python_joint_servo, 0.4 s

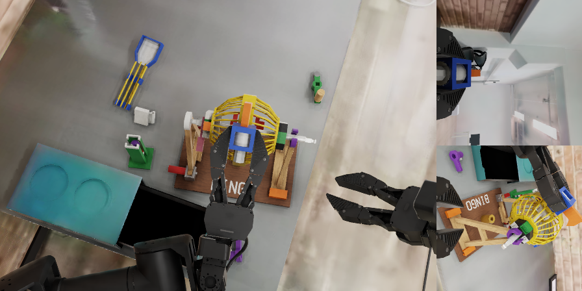R joints -110 -110 121 -145 -64 27 22, 355 -184 181, 44 69 -57, 84 -54 -1, 32. L joints -32 40 -77 -127 18 -2 68, 432 -3 281, 94 -18 29, -18 -98 0, 40. Camera 154 42 1013, 33 0 -94, -1 -100 0
right.servo_j([-1.927, -1.921, 2.119, -2.532, -1.110, 0.472, 0.387])
right.gripper.move(0.032)
left.servo_j([-0.565, 0.696, -1.339, -2.214, 0.319, -0.036, 1.193])
left.gripper.move(0.040)

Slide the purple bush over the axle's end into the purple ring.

left.servo_j([-0.564, 0.713, -1.335, -2.218, 0.324, -0.045, 1.190])
left.gripper.move(0.000)
